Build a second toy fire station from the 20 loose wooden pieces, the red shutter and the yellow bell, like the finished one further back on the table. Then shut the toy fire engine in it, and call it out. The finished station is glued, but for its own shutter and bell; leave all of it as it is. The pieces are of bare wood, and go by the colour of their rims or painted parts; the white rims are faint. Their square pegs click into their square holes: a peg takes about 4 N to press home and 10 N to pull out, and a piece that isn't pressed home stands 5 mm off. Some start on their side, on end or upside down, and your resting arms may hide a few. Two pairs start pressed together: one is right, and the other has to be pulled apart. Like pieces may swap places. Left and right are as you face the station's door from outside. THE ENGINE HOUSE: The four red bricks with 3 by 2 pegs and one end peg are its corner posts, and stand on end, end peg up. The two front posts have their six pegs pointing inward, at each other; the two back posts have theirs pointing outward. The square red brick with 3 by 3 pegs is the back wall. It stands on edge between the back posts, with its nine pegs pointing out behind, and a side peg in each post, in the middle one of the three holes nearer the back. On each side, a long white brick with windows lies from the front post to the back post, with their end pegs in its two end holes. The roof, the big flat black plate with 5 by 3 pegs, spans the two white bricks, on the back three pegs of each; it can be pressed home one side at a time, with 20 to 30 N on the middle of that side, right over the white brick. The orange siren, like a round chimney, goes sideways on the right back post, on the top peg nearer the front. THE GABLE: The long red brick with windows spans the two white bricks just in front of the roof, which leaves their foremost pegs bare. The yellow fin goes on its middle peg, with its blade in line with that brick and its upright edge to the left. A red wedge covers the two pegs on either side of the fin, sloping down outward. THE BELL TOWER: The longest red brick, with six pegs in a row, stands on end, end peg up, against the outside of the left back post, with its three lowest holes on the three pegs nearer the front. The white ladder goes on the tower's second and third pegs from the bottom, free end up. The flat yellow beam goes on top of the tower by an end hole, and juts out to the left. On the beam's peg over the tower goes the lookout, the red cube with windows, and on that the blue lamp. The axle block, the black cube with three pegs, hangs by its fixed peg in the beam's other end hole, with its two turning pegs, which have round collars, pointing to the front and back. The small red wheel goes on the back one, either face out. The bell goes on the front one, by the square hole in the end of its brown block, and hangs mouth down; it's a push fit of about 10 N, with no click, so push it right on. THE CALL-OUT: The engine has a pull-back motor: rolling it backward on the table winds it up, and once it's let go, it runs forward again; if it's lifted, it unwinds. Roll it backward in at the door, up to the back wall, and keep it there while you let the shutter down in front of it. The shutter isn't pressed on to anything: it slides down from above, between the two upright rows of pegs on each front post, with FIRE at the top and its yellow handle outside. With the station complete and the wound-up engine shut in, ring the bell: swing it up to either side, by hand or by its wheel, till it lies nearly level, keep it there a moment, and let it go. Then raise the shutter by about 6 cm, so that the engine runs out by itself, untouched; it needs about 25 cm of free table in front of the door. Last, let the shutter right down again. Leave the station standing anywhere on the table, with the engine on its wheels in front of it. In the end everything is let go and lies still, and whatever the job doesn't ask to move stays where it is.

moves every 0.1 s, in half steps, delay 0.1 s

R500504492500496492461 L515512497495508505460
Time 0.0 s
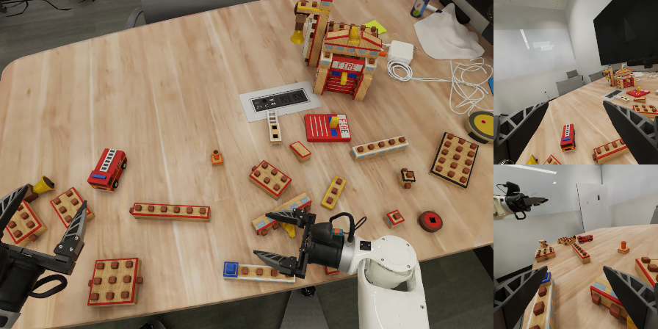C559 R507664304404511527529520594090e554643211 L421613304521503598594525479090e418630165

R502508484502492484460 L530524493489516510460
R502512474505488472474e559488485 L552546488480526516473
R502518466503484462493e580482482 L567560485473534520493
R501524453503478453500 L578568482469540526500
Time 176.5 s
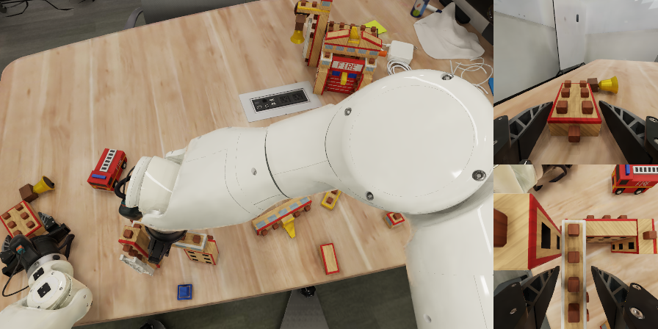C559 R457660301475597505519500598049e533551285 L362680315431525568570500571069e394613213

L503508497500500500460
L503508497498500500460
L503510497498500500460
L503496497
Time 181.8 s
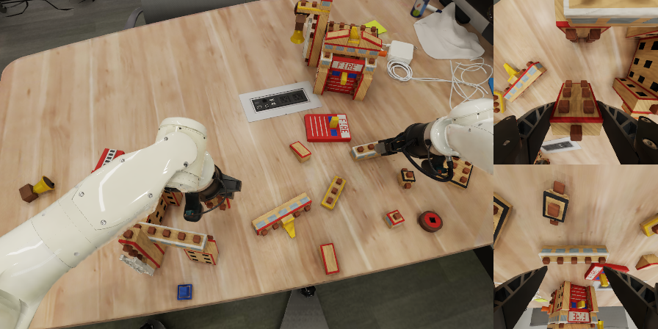C559 R595665367487587548403500475090e590561274 L480660329507597525402503518063e419593256

L503538495
L498518500
L499508498e500490502
Le497488503
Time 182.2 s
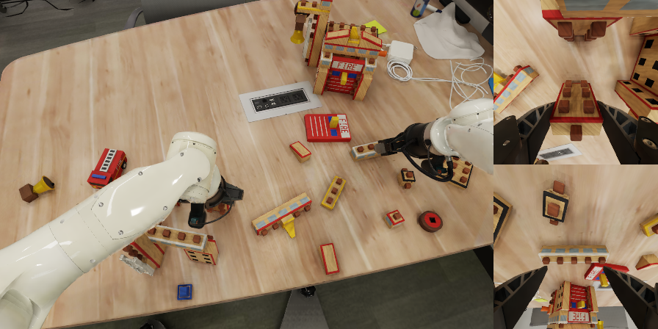C559 R594665367487587548403500475090e590561274 L480666328505597525402500520063e421595256

L495500503
hold
hold
hold
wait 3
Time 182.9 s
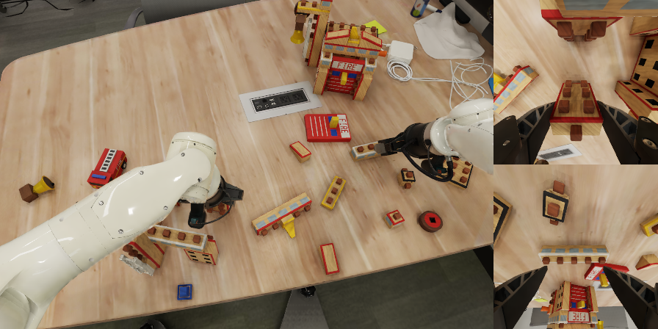C559 R594665367487587548403500475090e590561274 L480666328505597525402500519063e421594256

hold
L496510501501500502490
L491518504503498503490
L494520501
L496516499
L498510500e499482506
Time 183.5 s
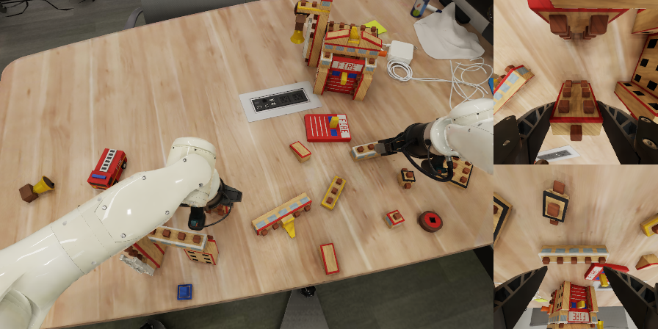C559 R594665367487587548403500475090e590561274 L479669329504596527402499518063e421595256

L500508498e500478508
L496500501
L500500500
L500500500
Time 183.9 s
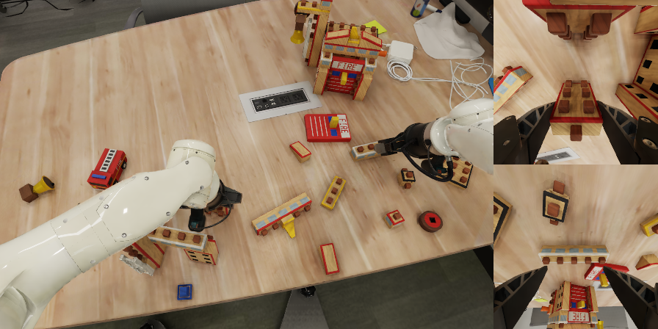C559 R594665367487587548403500475090e590561274 L479670329504596527402499518063e421592256

hold
hold
L500498500
L500500500
L500502500
Le501486504
Le501486504
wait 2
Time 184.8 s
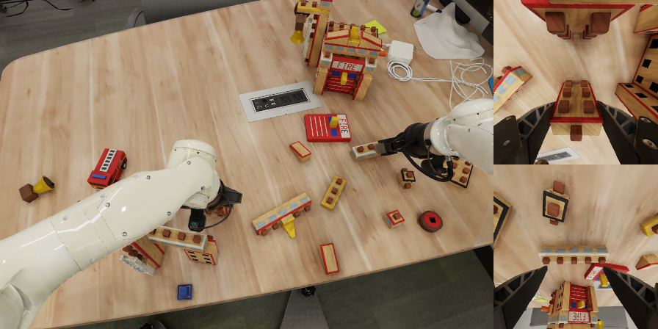C559 R594665367487587548403500475090e590561274 L479670329503596527402498519063e421591257

hold
L500502500499500498519
L500502500499500498519
L500502500498500500516
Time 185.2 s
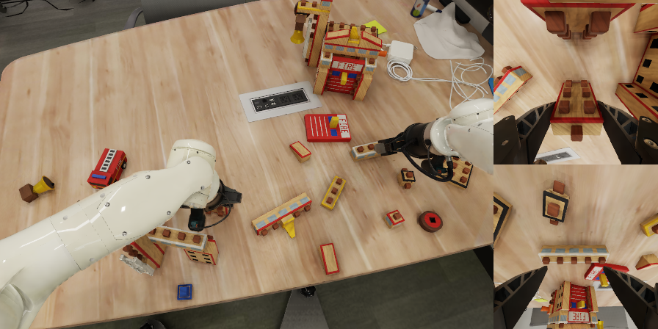C559 R594665367487587548403500475090e590561274 L479670329504596526402499519072e421591257

L500498500
hold
hold
hold
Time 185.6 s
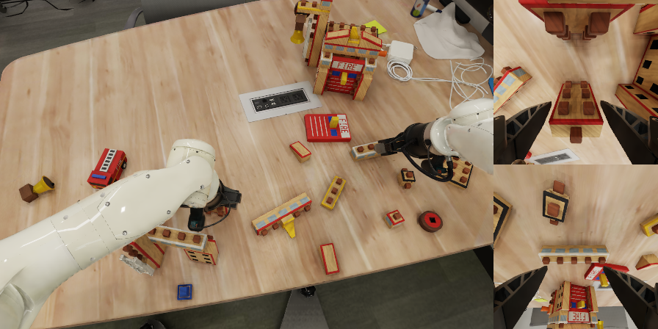C559 R594665367487587548403500475090e589562275 L478670329504597526402499518081e421591257

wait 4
R497516512
R494534523
R494544523
R497544520500498500500
R496534516
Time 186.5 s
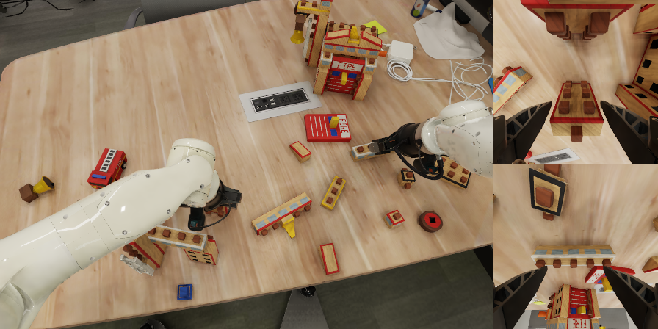C559 R593671371487587548403499474090e586568278 L479670329504597526402499518081e421591257

R500526510
R499516506
R501510502
R500504502498500500460
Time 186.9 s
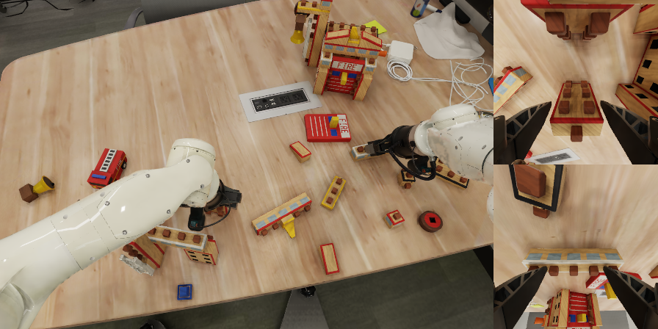C559 R593675373487586548403500474090e583574280 L479670329504597526402499519081e421591257

R500502500498500500460
R500500500500500500460
R500500498500500500460
R500500498500500500460
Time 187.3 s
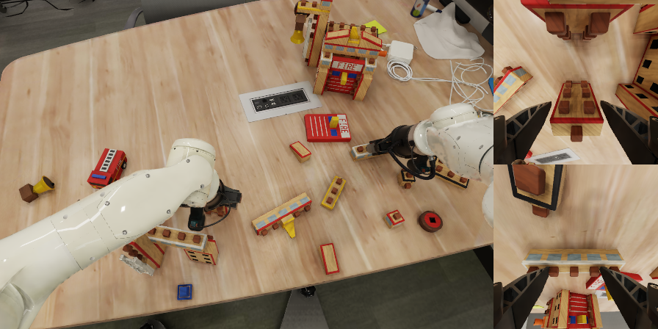C559 R593675374487587548403500474077e582575280 L479670329504597526402499519081e421591257

R500488498
R502474499
R503446503
R503426503
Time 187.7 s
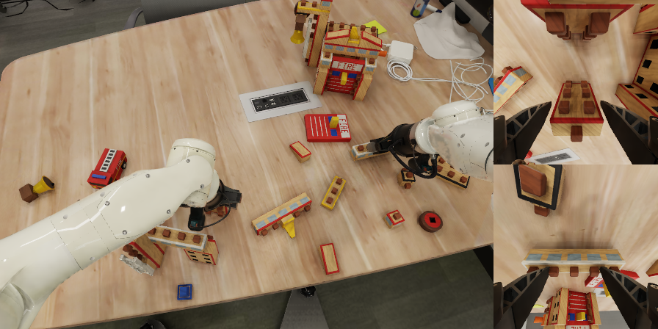C559 R592672373486587547404499474077e583572280 L479670329504597526402499519081e421591257

R501448506
R501480504
hold
hold
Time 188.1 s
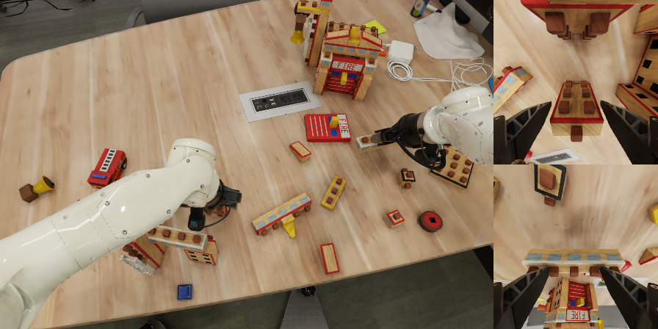C559 R592665374486587548404499474077e585565278 L479670329504597526402499519081e421590257

R504498501
R504498501
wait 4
R481496493500502500490 L501488496
R462492489500504500490 L500474492
R427486480500506502490 L494452492
R408484472500508502490 L488438491
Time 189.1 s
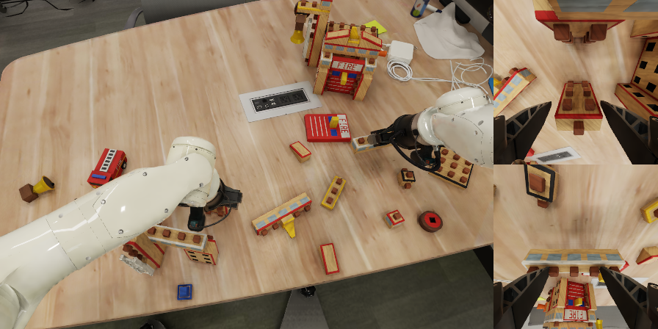C559 R588663372489587548403501477077e586562277 L479666327504597525402499519081e419589257

R385480464499508504490 L459430507
R373476464501510504490 L431432521
R365474464501508502490e502474490 L400434538e455448481
R365474462500508502490e497484497 L388436545e460448480
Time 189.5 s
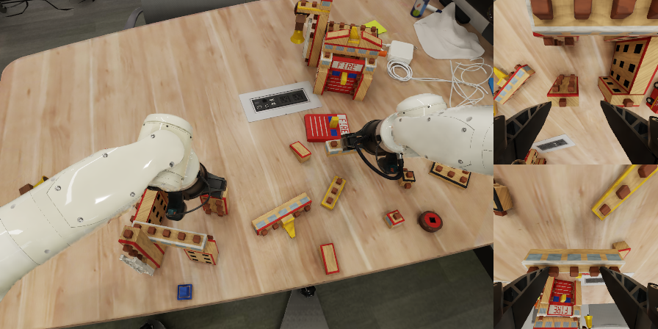C559 R567660365493587549401501485077e585553275 L470653329505597525402500520081e413582254

R366474460499510504490 L366452528
R368474460501508502490 L363470504
R368478460500506502490 L363488478
R370478459500508502490 L365496464
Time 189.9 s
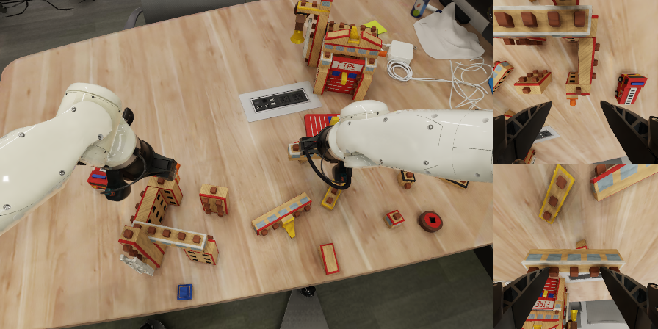C559 R542655357497586550400500494077e581550277 L445644333505596526402500519081e402574247

R370478459500508502490e451504525 L371512438
R370482457498508501490e446510528 L385520421
R368482458500510502490 L411528409
R369480456500508502490 L430528407
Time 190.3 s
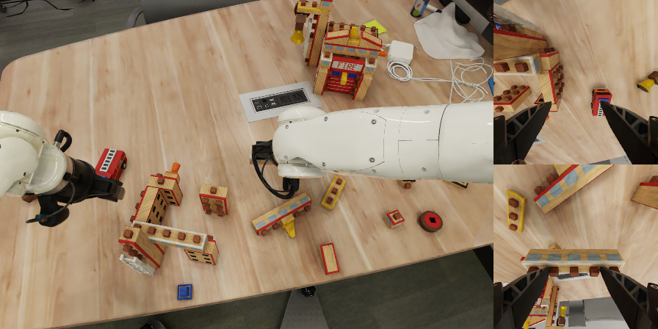C559 R517650350501586550400500503077e570549282 L420646320504596526402499519081e389568231

R370480457500508502490 L449526422
R374480460500508500490e415520521 L458524436e476490437
R370480459500508500490e411526518 L472518454e487482458
R370482457498510501490 L476510470
